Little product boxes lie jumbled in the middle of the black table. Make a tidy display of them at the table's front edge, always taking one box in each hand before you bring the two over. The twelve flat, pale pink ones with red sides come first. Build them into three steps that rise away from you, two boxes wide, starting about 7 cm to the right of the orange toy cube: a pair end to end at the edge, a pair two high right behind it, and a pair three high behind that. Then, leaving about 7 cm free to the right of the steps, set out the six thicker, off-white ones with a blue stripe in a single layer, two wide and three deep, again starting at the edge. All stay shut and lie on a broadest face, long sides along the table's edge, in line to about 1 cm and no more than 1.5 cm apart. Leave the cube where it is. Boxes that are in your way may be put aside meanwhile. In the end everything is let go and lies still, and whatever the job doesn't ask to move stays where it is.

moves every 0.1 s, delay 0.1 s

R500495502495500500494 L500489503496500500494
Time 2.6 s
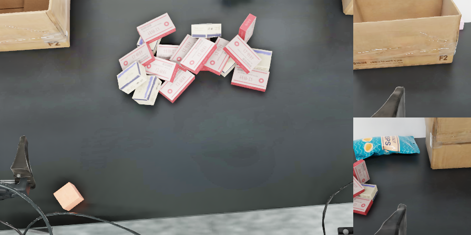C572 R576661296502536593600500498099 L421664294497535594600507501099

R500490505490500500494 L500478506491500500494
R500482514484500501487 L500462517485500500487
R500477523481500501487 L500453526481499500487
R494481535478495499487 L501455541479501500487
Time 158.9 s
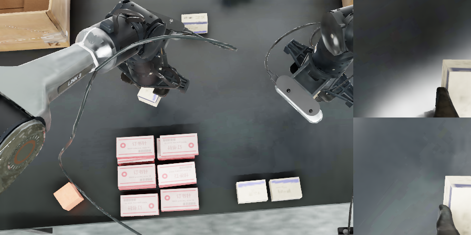C572 R546695322499600499437501578036 L482695324501600500589499454036

R474497436500543501500 L517500474499514501500
R475499439500542501500 L508502483499509501500
R478500444500538500500 L502503490499505501500
R485508462500527500500 L499503494499503501500
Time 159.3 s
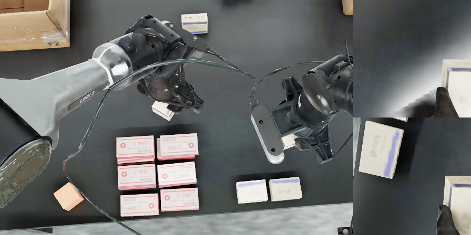C572 R540693304499600499471501596036 L486694319501600500583499445036

R491515476500518500500 L498503495
R496513489501509500500 L498503495
R499509496501505500500 L498503496
R501506498 L499502498
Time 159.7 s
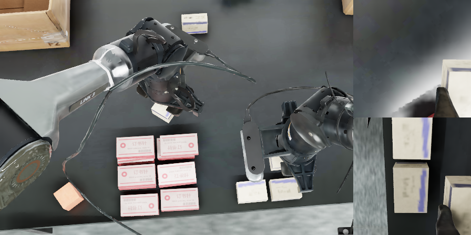C572 R537695297498600500490500600036 L486694318501600499583499444036

R503505498
R503505498
R503505498
R502504499
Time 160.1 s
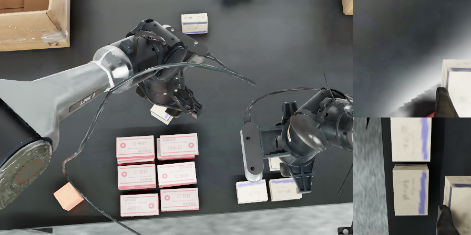C572 R537696296499600500492500600036 L486695317500600499582499443036

R502503499
hold
hold
hold
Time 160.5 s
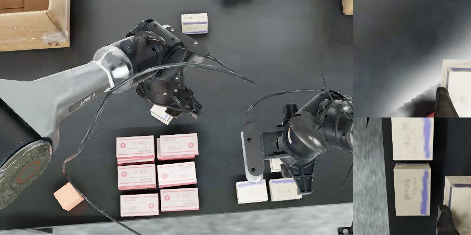C572 R537697296499600500492500600036 L486695317500600499582499443036

hold
R500509501
R501518502
R501522502
R500521502
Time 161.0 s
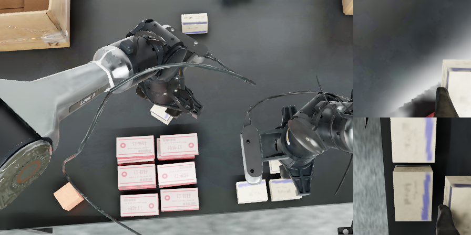C572 R537701296500600499492501600036 L486695317500600499582499443036

R500517502
R500514502
R500508501
R500504500
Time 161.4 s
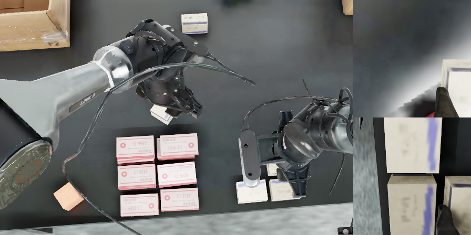C572 R537706296499600500491500600036 L486695317500600499582499443036

R500501500500500500514
hold
R500500500499500500496
R500500500499500500491
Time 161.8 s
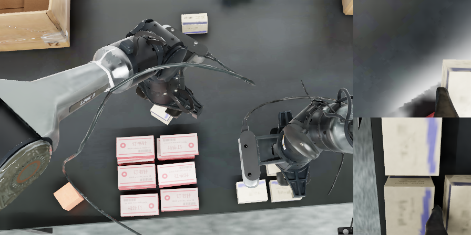C572 R537707296499600500491500600046 L486695317500600499582499443036

R499489500
R497477501500501501500
R504473512501498500531
R511475522502495499531
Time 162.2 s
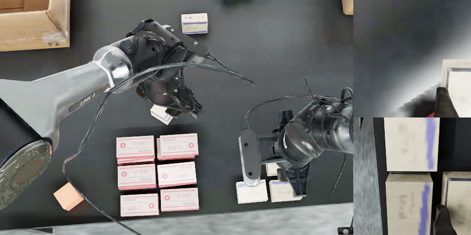C572 R537702297499600500491500600053 L486695317500600499582499443036

R519481540505489498517
R524486553507483497500
R524486567510476495500
R522487573511472494500
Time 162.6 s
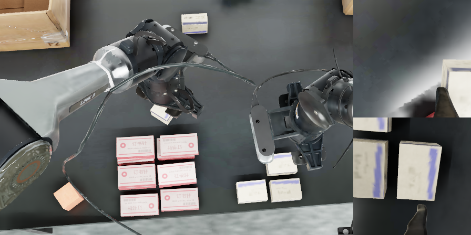C572 R543697312500600507477493597069 L486695317500600499582499443036

R513486577512470492500
R505486578512470491500
R491486576511470489500 L508495495500504500500
R482486574511471489500 L516491490500509500500
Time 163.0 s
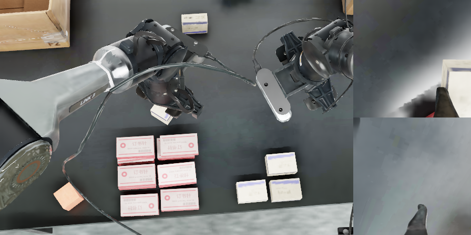C572 R543694334503598520450484585069 L486695317500600499582499443036

R473486570510474488500 L531486481500518500500
R466486568509475489500 L541482475500526500500
R464487560507479490500 L553484467501535500500
R465487553506483491500 L559490461501541500500
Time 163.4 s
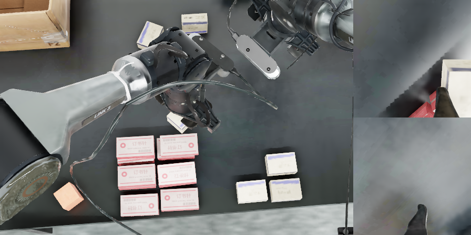C572 R533691357505594533426482565069 L496690311500600499568499427036

R473489539504488492500 L559499460500542501500
R479491530503491494500 L556505462500540501500
R489493516502495496500 L545509470500532502500
R495495507501497497500 L536512475500525501500
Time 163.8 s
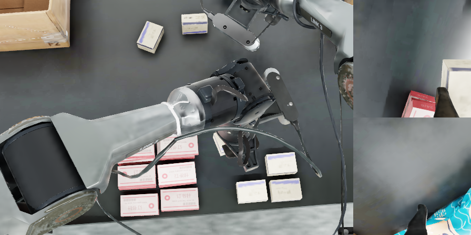C572 R523690370507592538416484553069 L517689297501600499524499403036

R499495502 L522516483500517501500
R500495502 L513518489500513501500
R500495502 L506518494500507501500
R500495502 L502517498500504500500
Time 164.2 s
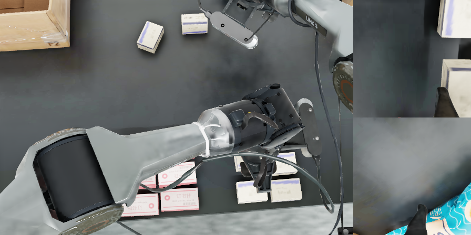C572 R523690371508592538416485552069 L521693292499600499509499400036

R500495501 L502512500
R500497500 L501509500
R499498500 L501507501
R499498501 L501506501
